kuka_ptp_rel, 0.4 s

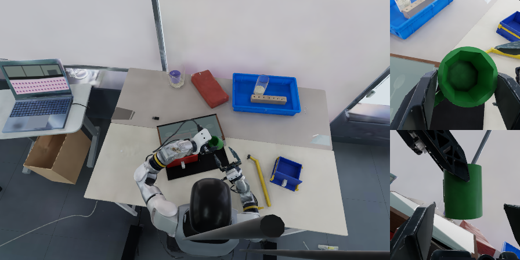R joints -5 -18 11 1 -3 -40 11, 298 -61 161, 71 57 41, 40 -81 43, 64. L joints -63 45 -28 -15 -71 59 -6, 332 -21 198, 46 -77 -45, -86 -51 -2, 50. Camera -101 41 1093, 48 2 -88, 7 -100 1

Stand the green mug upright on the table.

R: PTP_REL {A1 8.57, A2 -6.46, A3 -4.18, A4 -9.60, A5 9.21, A6 10.14, A7 2.03}
R: GRIP(65.0)
L: PTP_REL {A1 2.85, A2 9.23, A3 6.76, A4 -0.92, A5 -7.63, A6 5.94, A7 3.83}
L: GRIP(39.8)
